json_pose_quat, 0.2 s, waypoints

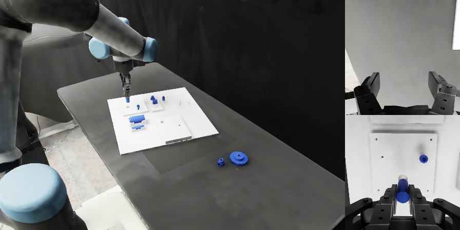R 443 203 90, 0 0 -100, -31 -95 0, 14. L 430 446 169, 1 0 -100, -31 -95 0, 60. Camera 19 -702 660, 49 66 -57, 81 -59 0
{"right": {"position": [0.443, 0.203, 0.090], "rotation": [0.001, -0.988, 0.157, 0.000], "gripper": 0.014}, "left": {"position": [0.430, 0.446, 0.169], "rotation": [0.001, 0.987, -0.159, 0.004], "gripper": 0.060}}

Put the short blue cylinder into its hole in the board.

{"right": {"position": [0.443, 0.203, 0.071], "gripper": 0.000}, "left": {"position": [0.430, 0.447, 0.169]}}
